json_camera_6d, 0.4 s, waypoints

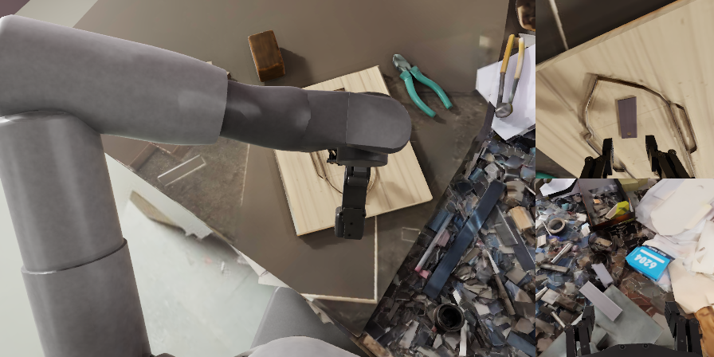R 695 185 442, -2 -55 83, 99 -14 -6, 72. L 154 -31 691, 16 10 98, -98 -7 17, 34. Camera 702, -13 -35 -93
{"right": {"position": [0.695, 0.185, 0.442], "rotation": [-0.152, -0.821, -0.551, 0.988, -0.140, -0.065], "gripper": 0.072}, "left": {"position": [0.154, -0.031, 0.691], "rotation": [-0.089, 0.992, -0.090, -0.984, -0.073, 0.165], "gripper": 0.034}}

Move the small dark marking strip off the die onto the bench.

{"right": {"position": [0.695, 0.185, 0.442], "rotation": [-0.152, -0.821, -0.551, 0.988, -0.140, -0.065], "gripper": 0.072}, "left": {"position": [0.155, -0.025, 0.712], "rotation": [-0.088, 0.992, -0.091, -0.984, -0.072, 0.163], "gripper": 0.034}}
